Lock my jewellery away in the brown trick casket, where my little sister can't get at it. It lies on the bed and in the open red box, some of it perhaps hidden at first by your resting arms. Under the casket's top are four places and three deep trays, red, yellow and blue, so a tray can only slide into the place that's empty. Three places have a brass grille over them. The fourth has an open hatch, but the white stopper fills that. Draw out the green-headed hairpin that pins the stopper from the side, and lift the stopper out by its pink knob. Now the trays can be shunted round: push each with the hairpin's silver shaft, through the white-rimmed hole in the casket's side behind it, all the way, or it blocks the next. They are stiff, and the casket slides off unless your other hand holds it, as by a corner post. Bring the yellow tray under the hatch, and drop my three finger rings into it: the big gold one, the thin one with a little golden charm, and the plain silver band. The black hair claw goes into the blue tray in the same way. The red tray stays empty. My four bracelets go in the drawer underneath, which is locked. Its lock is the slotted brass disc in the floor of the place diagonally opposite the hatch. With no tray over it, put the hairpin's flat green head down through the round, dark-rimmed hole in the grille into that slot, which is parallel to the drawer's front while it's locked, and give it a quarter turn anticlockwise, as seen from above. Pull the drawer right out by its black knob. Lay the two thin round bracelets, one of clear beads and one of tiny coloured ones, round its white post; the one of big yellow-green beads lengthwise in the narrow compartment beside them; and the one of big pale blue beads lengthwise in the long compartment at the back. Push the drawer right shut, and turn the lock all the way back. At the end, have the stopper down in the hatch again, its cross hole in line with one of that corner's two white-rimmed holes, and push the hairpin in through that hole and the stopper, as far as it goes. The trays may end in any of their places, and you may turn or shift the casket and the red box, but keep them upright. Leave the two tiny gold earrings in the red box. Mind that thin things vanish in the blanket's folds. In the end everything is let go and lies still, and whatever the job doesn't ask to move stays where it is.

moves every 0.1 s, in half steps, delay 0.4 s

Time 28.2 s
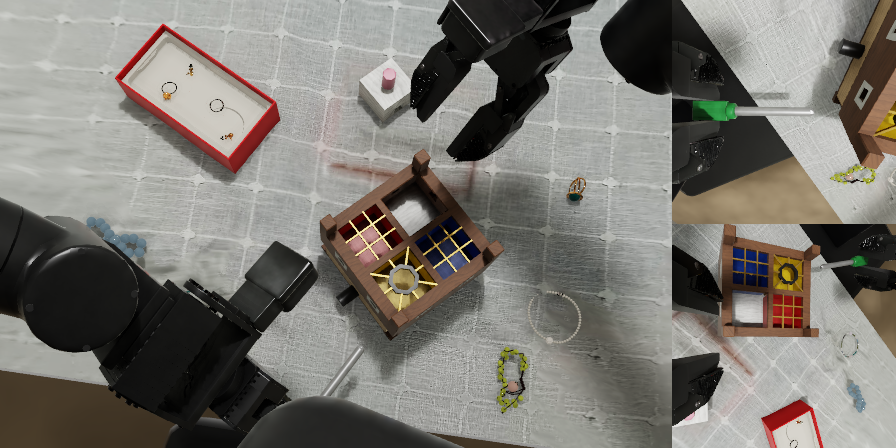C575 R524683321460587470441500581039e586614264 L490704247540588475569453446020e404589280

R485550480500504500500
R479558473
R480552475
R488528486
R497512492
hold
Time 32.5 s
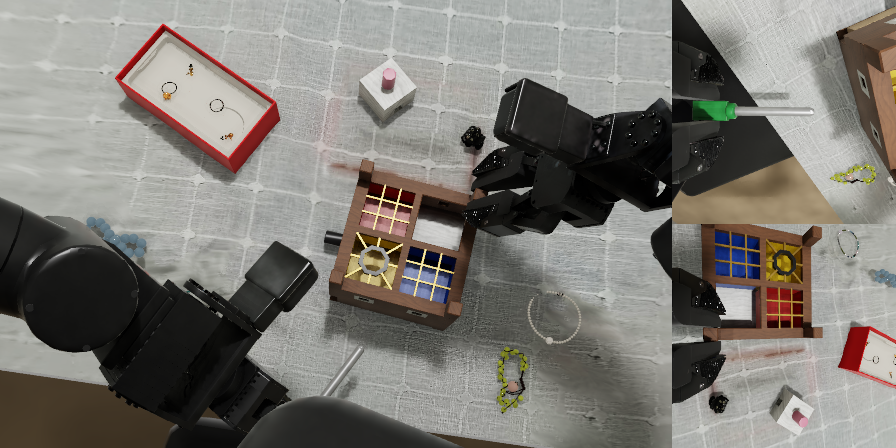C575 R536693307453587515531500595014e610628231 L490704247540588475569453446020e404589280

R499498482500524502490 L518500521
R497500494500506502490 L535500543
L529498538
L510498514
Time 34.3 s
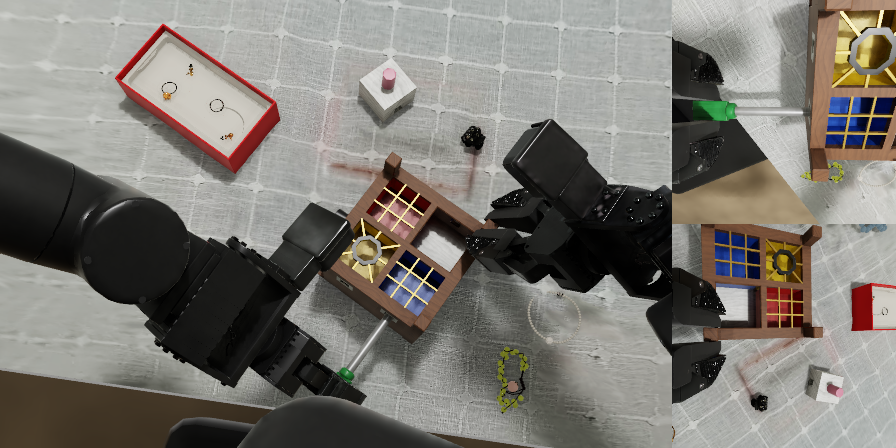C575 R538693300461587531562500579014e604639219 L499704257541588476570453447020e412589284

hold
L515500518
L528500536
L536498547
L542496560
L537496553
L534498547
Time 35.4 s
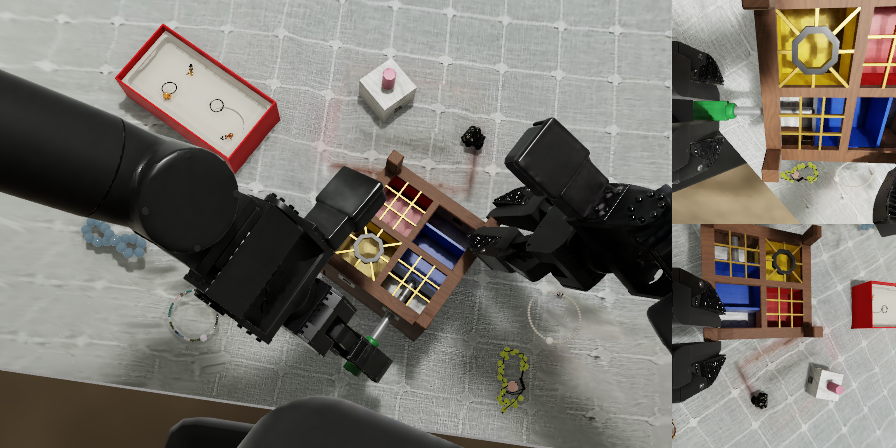C575 R538693300462587531562499579014e604639219 L506705265540588474570453447020e421588288

R498502498 L506498511
R498502498 L506498511
R497502496 L506496511
R497500496 L506496511
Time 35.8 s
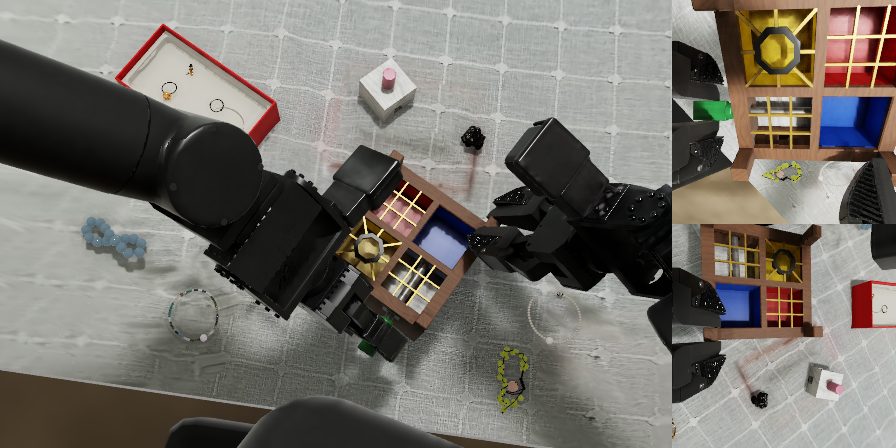C575 R538693300462587531562499578014e604639219 L509705270540588475570453447020e425588289

R497500496 L506498511
R497500496 L506498511
R497500496 L511496516
R497500496 L514496522
R497500496 L513496520
R497500496 L513496520
R497502496 L513496520
R497502496 L513496520
R497500496 L513496520
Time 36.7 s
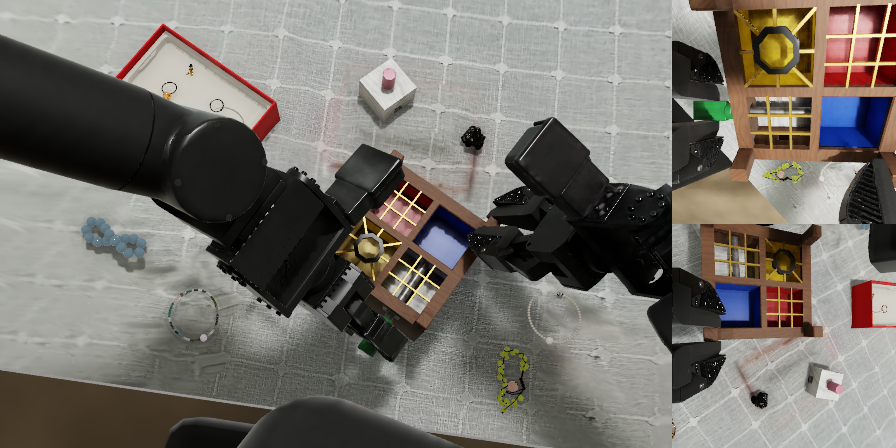C575 R538693300462587531562499578014e604639219 L509705270539588474570453447020e425588289

R497500496 L513496520
R497502496 L511496520
R495502497 L511496520
R495500497 L490496491504496497490
R497500496 L468494463502496500490
R497502496 L449494435
R505502503 L444494420
R505496507500498500490 L460496442498502500490
R506492509500494500490 L476496465
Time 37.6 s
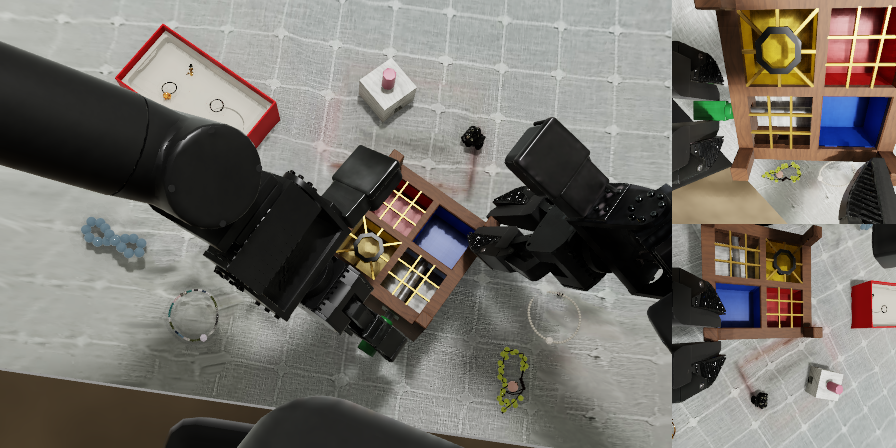C575 R538693300461587531562500579014e604639219 L508705269540588476571453447020e423588289

R503492516502484498490 L483498481
R500494522502476498490 L481500481500502500490
R499494531502470500490 L479502481
R502496536504466497490 L477502482
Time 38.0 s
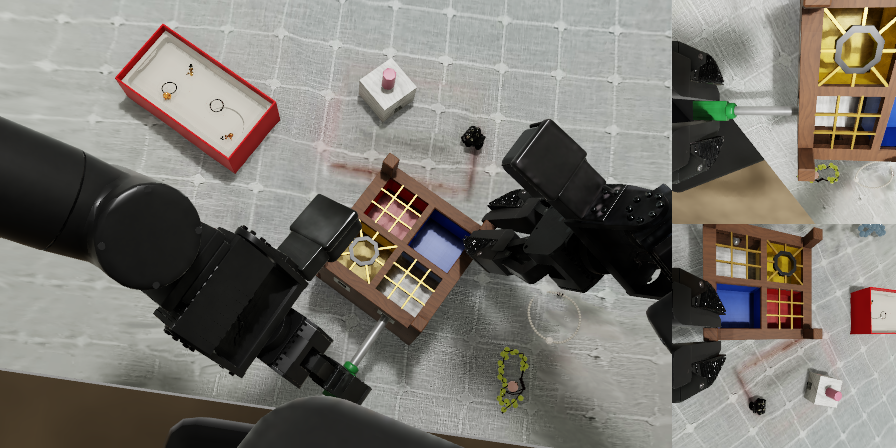C575 R537693299460587529560501580014e605638220 L500704257540588475571453448020e414588285

R495496533504464497490e520450549 L477500482500502502490
R491496530502462500490e510456549 L477500482
R491496530500462500490 L475500484500504500490
R493496532502464498490 L473500482500506500490
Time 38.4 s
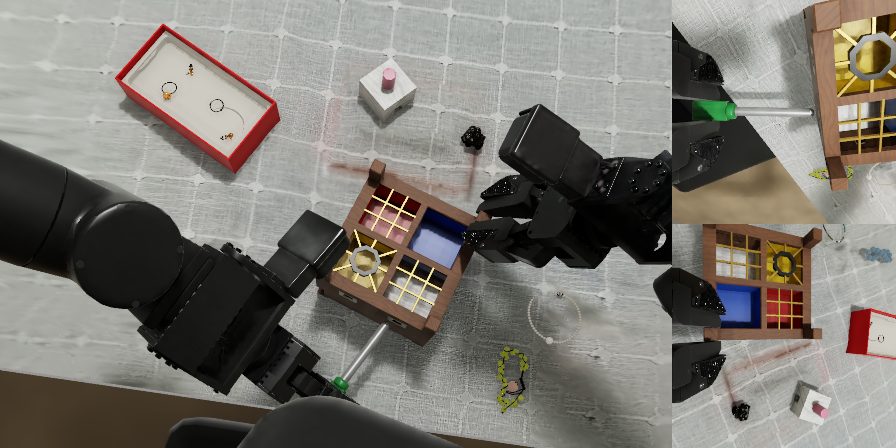C575 R536693302455587521544501590014e609632226 L497704253540588474570453447020e411589283

R489496530502466498490 L471500484500506500490
R484496525502464500490 L471500483500506500490
R484496525502464500490 L471500483500506500490
R484496525500464498490 L471500483500506500490
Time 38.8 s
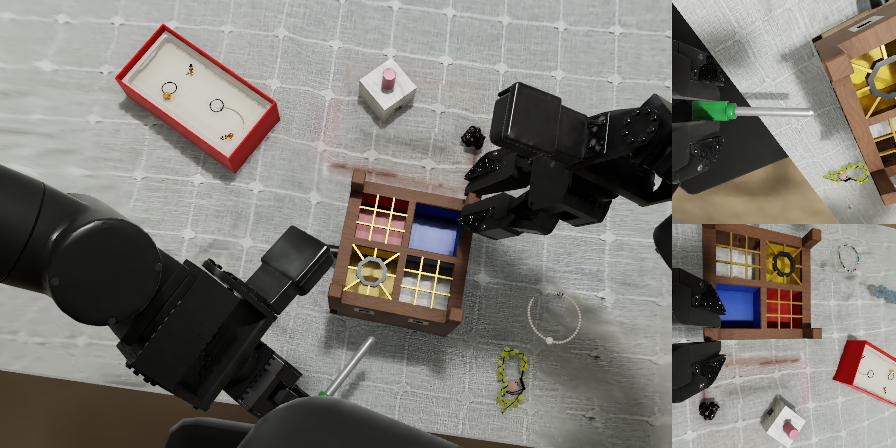C575 R533693307451587508518501598014e611624235 L492704250539588473569453445020e407588282

R484496525502464498490 L477500496500508500490
R481496521502466500490 L483500505500508502490
R481498519500466500490 L487500522502508502490
R481498519500464500490 L490500526500510500490
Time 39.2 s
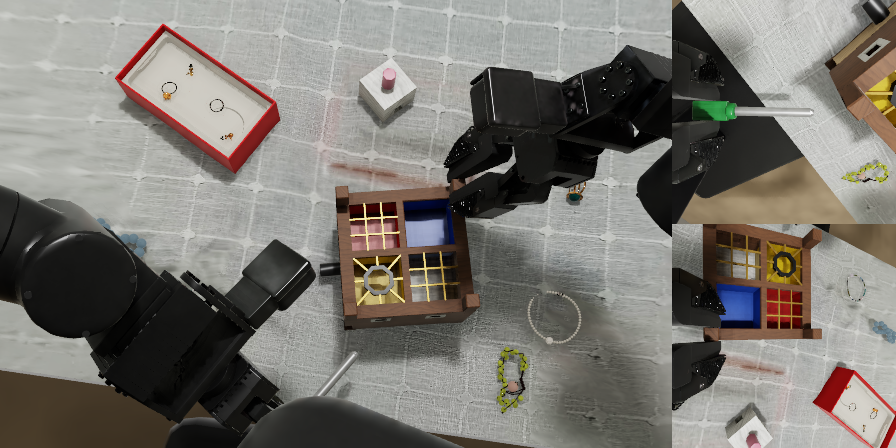C575 R529692311450587495491500600014e606622244 L487704246538588471566453442020e404587280

R481496517502464500490 L493502530500510500490
R480496515502466498490 L493502532502510500490
R480496515502466498490 L493502532502510500490
R480496513500466498490 L493502530502510502490
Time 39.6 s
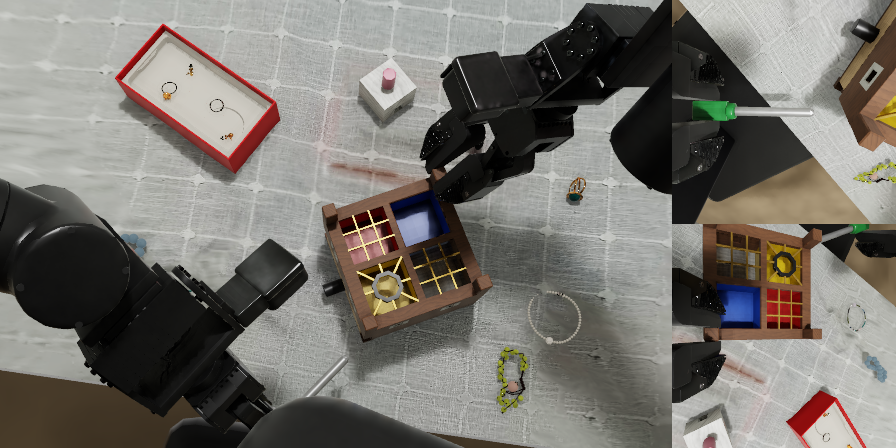C575 R524693313453586482464500593014e598620252 L483703247536588468563452439020e404585280

R492500511500482498490 L516500538502506502490
R502504512 L542500546
R507504507 L534500533
R505500507 L510500509
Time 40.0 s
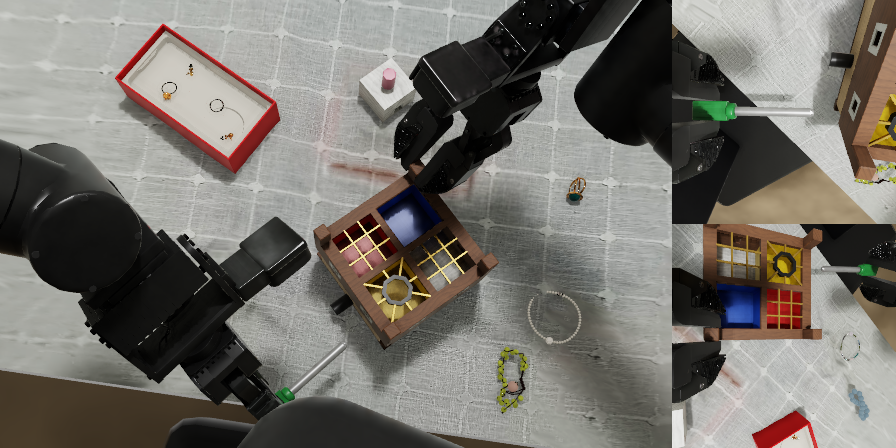C575 R519692314460587470441500580014e588619260 L482704252533588466559452435020e408583282

R505500507 L497500496
R505500507
R505500507
R505500507
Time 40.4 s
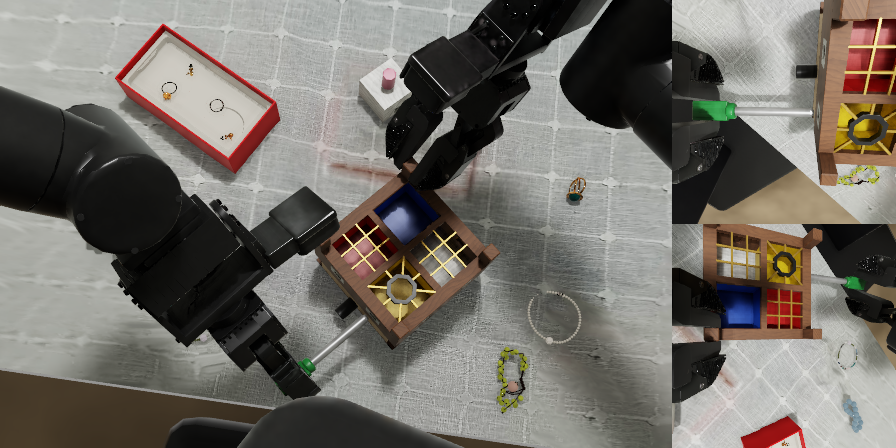C575 R518693315461586468436500577014e583618263 L488704259533588466557453433020e414582285

R505500507
R503500506
R503498504
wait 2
L507500505
L513500508500504500490
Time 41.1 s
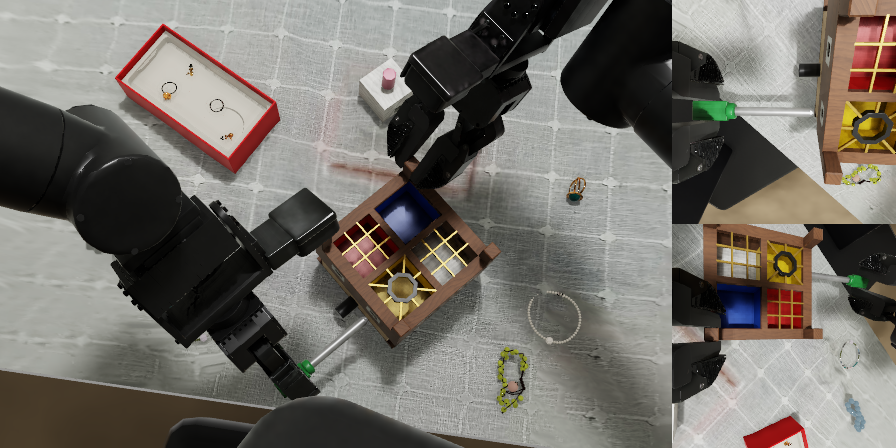C575 R518693315462587468437501577014e583618263 L487704259533588466557453433020e414582285

L519500515
L521500517
L514500510
L507500503
hold
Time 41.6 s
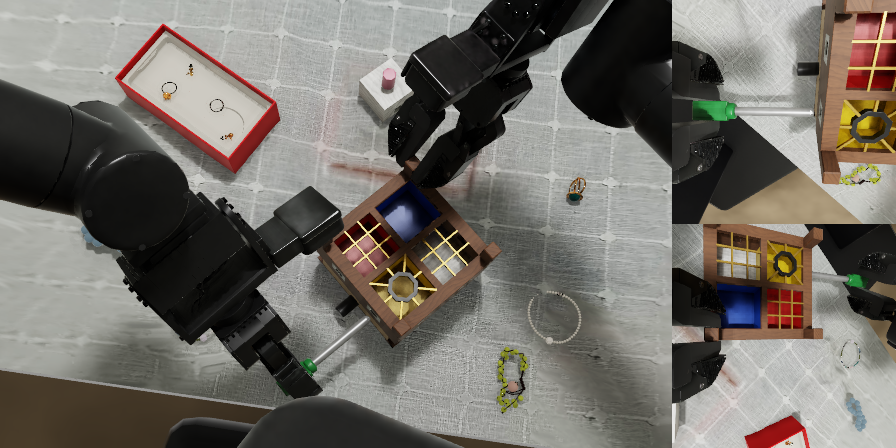C575 R518693315462587468437500578014e583618263 L488704260532588465557453433020e415582286

hold
L519500515
L537500528
L547500539
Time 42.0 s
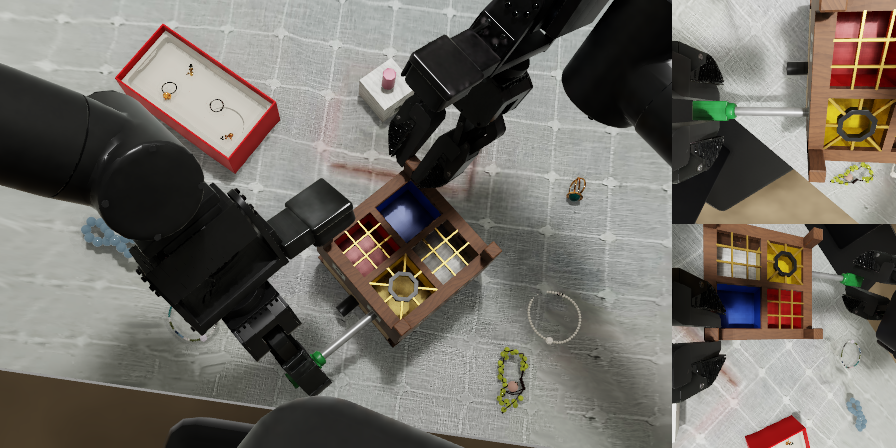C575 R518693316462587468437500578014e583618263 L490704261532588465557453432020e418582287

R496500499 L552500546
R495500497 L548498545
R495500497 L543498540
R495500497 L538498534
R495502497 L534498533
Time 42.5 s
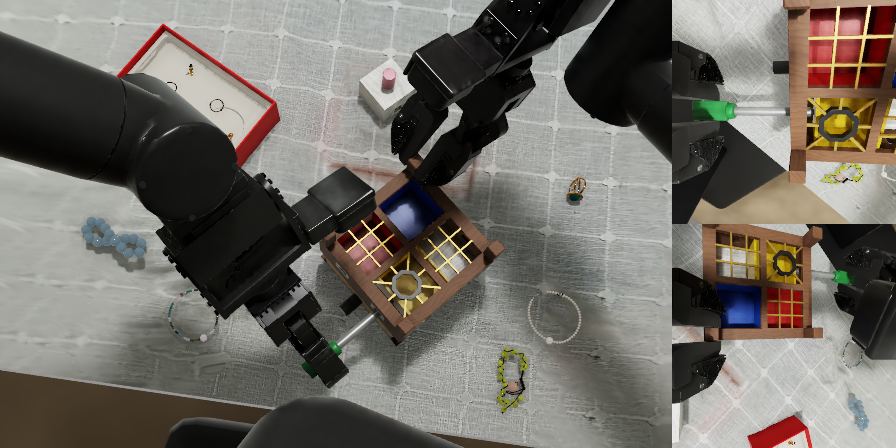C575 R519693316462587469437501578014e583618263 L496704265531588464557453433020e424583289

R495502497 L522498521
R496500499 L512498514
R496500499 L508498509
R495502497 L508498509
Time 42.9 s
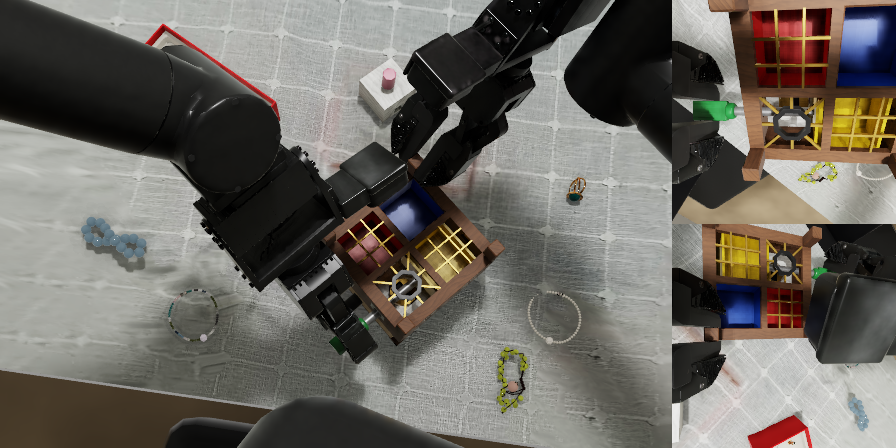C575 R519693316462587469437501578014e583618263 L503704271531588464556453432020e431583291

R495500497 L508498509
R496500499 L508498509
R496500499 L508498509
R495502497 L508498509
R495502497 L505498507
R496500499 L505498507
R496500499 L505498507
R495502497 L479498485
R495500497 L456498465
L437498448498500502490
R502504500 L431500436494502503490
R502502500 L431500438
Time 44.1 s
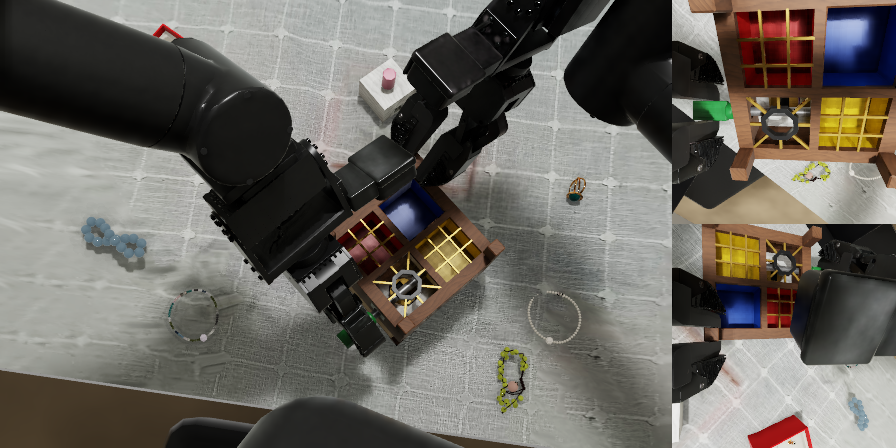C575 R519693316462587469437501578014e583618263 L504704272532588465556453432020e431583291

L429500439
L455500459
L481500481
L495500495
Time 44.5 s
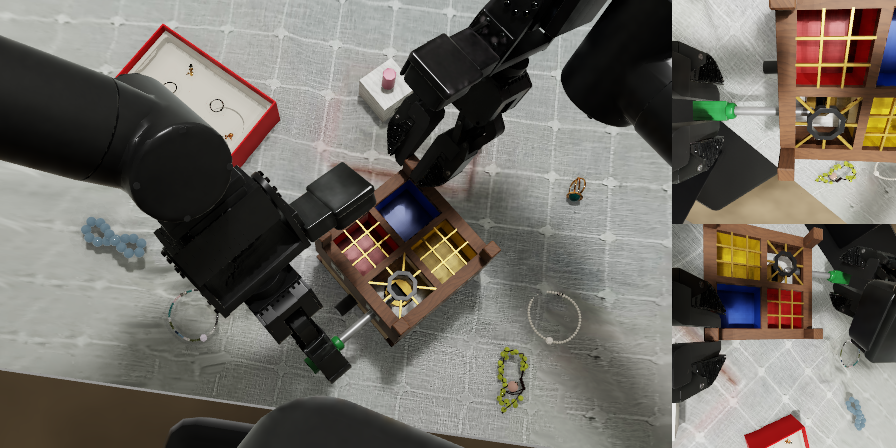C575 R518693316462587469437500578014e583618263 L494704264532588466557453432020e421583288

L495500493
L495500495
L495500495
L495500495
